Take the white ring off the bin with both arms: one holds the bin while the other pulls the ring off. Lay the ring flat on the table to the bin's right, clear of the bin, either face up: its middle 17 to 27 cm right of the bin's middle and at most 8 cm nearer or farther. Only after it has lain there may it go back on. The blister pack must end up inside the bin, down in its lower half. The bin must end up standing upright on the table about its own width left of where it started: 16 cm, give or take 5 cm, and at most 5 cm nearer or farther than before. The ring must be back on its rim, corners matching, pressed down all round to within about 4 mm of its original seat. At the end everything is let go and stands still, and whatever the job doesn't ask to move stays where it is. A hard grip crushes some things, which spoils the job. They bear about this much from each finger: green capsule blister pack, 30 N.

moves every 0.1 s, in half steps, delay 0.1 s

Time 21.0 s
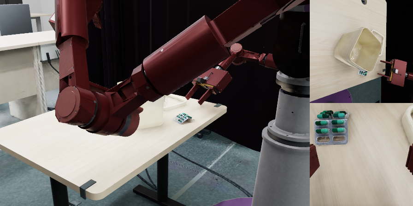C521 R540611553434562457448504585079e672576548 L452536484507569572544433560092e471551374

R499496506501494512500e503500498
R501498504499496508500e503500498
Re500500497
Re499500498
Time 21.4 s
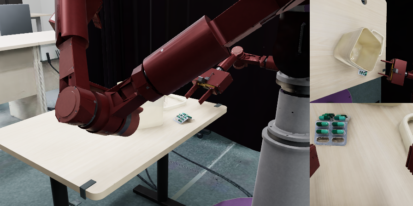C521 R540610555432558455445501584079e673576547 L452536484507569572544433560092e471551374

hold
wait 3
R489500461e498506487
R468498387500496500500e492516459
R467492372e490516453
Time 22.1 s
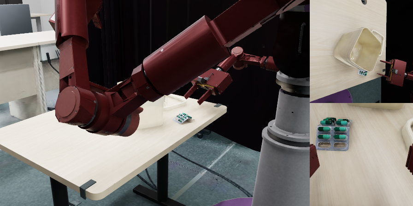C521 R537610544432558455445501583079e672577545 L452536484507569572544433560092e471551374

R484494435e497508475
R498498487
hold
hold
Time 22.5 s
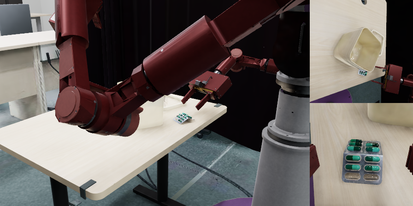C521 R535609535433557453443501582079e671579540 L452536484507569572544433560092e471551374

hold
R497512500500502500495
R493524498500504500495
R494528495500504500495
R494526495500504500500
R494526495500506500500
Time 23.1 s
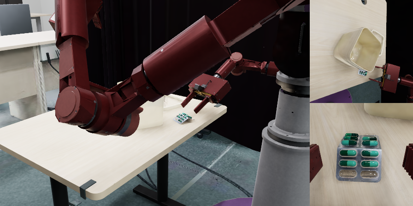C521 R534614535431558456446500584072e671579538 L452536484507569572544433560092e471551374

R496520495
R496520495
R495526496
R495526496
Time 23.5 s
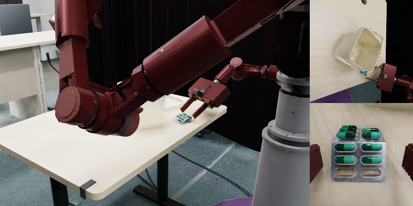C521 R533619534430558457448500585072e671580536 L452536484507569572544433560092e471551374

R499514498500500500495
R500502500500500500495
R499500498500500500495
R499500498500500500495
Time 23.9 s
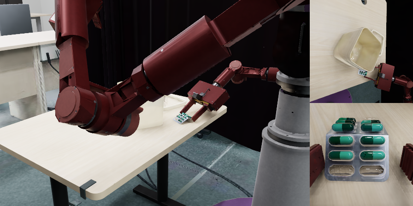C521 R532621534430558458448500585066e671580535 L452536484507569572544433560092e471551374

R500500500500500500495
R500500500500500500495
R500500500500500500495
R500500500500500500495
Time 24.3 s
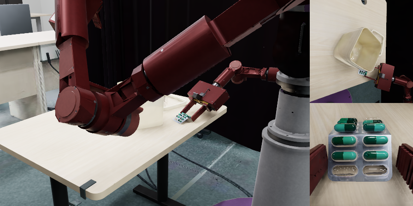C521 R532621534430558458448500585059e671580535 L452536484507569572544433560092e471551374

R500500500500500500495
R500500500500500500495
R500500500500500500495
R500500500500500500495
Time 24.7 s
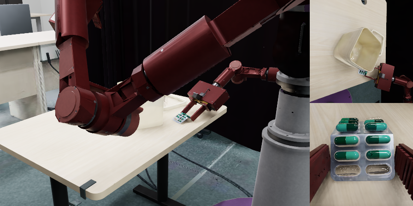C521 R532621534430558458448500585055e671580535 L452536484507569572544433560092e471551374

R500500500500500500495
R500472500501508494507
R501442502500514487500
R501420502503518480500
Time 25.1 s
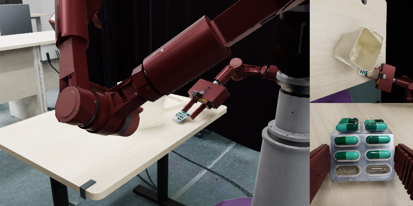C521 R533613533432563462455505589055e669580536 L452536484507569572544433560092e471551374

R498402501505522479500
R497396502506524481500
R500398503505524479500
R496396501503524478500
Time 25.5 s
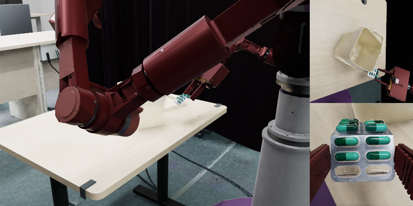C521 R533595534437574475471508595055e659580539 L452536484507569572544433560092e471551374

R494398502503524478500
R472406499505524479500
R452416496505524479500
R431426494505524479500
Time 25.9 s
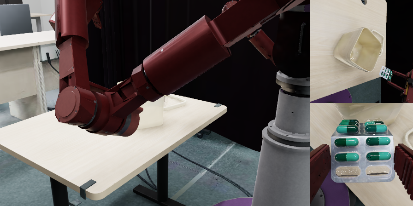C521 R528575534448584488492509599055e631576543 L452536484507569572544433560092e471551374

R419438488503522478500
R410438490503522478500
R410440490505524479500
R412440488505524479500
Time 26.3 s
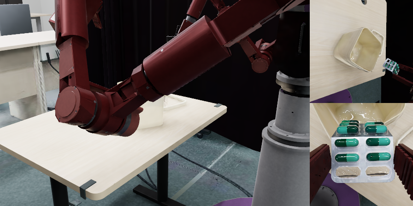C521 R508562532464593500515506599055e595558542 L452536484507569572544433560092e471551374

R412440488503522478500
R412440488503522478500
R413440487503524478500
R450462490502512489500
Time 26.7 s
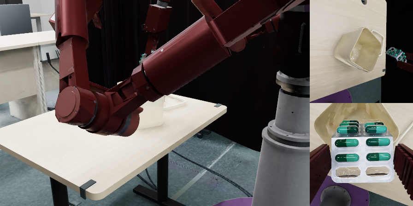C521 R492552530480598506531501595055e577543538 L452536484507569572544433560092e471551374

R487486500
hold
hold
hold
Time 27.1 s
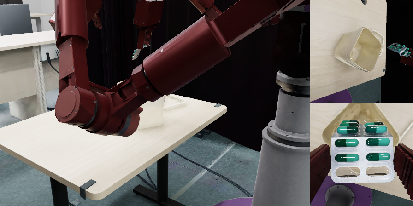C521 R490550529480598506532500595055e572537536 L452536484507569572544433560092e471551374

hold
R494528502498502497500e502508493
R484598505494502489500e512526479
R484678505493502480500e522546466
R501724502491502474500e529552459
R520714493492498476500e527548460
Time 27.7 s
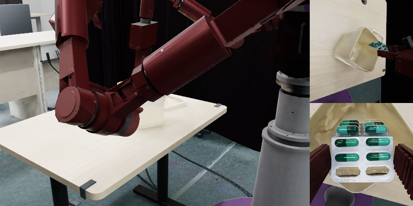C521 R487583531493600502533501594055e575543531 L452536484507569572544433560092e471551374

R524646489495498484500e520530473
R516560491500500493500e509512488
R503510498
hold
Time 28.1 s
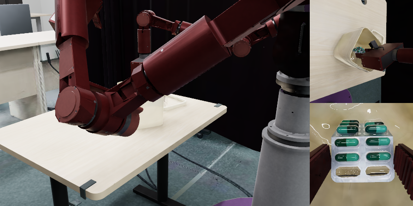C521 R491602530500600500532500595055e579548527 L452536484507569572544433560092e471551374

hold
hold
R500512500
R500524500
R500518500
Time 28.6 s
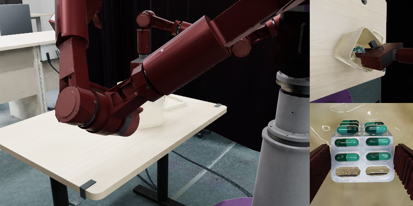C521 R491604530500600500532500595055e579548527 L452536484507569572544433560092e471551374

R500512500
R500514500
R500510500500500500515
R500502500500500500515e500498513
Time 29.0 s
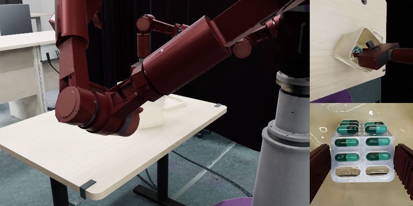C521 R491607529500600500532500595065e579549527 L452536484507569572544433560092e471551374

R500500500500500500505e500498513
hold
hold
hold
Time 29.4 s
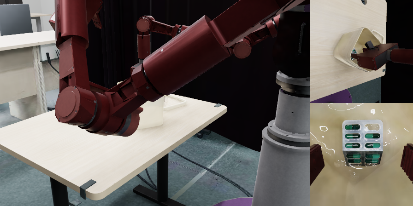C521 R491607529500600500532500595070e579549528 L452536484507569572544433560092e471551374

R500474500
R500446500
R497424500
R497410500
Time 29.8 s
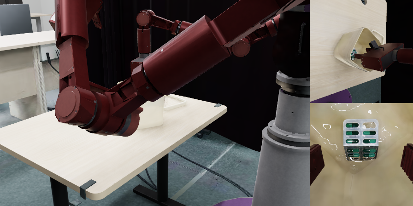C521 R491597530501600501533499595070e578547529 L452536484507569572544433560092e471551374

R502408506501502502495
R506410511502504503495
R519428533507510512495
R535444554511518519495
